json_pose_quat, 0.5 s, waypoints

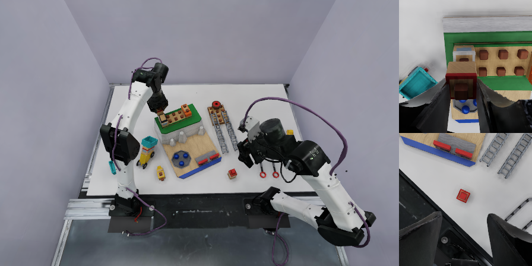R 143 -170 281, 50 49 -71, 70 -72 0, 52. L 406 191 202, 36 15 -92, 44 -90 2, 31. Camera -173 14 950, 51 -2 -86, -1 -100 1
{"right": {"position": [0.143, -0.170, 0.281], "rotation": [0.142, -0.858, -0.348, -0.351], "gripper": 0.052}, "left": {"position": [0.406, 0.191, 0.202], "rotation": [0.034, -0.955, -0.222, -0.194], "gripper": 0.031}}

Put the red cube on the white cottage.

{"right": {"rotation": [0.141, -0.858, -0.348, -0.352]}, "left": {"position": [0.406, 0.189, 0.193], "rotation": [0.035, -0.956, -0.221, -0.188], "gripper": 0.018}}
